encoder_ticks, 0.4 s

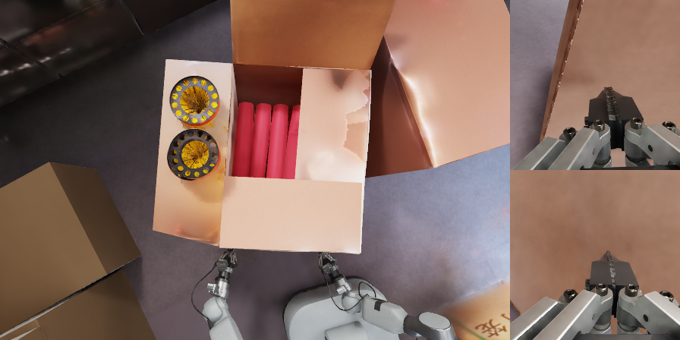R joints -49 84 -60 39 24 29 52, 405 34 383, 92 23 -31, 33 -89 32, 0. L joints 46 -50 5 -33 -63 -10 46, 527 418 459, 78 -42 -47, -26 -89 38, 0. Camera 723 268 1794, 8 -2 -100, -24 -97 0
1489,3002,1369,2495,2324,2382,2642,0,2577,1480,2108,1669,1330,1939,2569,0

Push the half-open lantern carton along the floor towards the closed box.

1500,2977,1385,2548,2340,2352,2657,0,2531,1491,2120,1684,1347,1968,2612,0
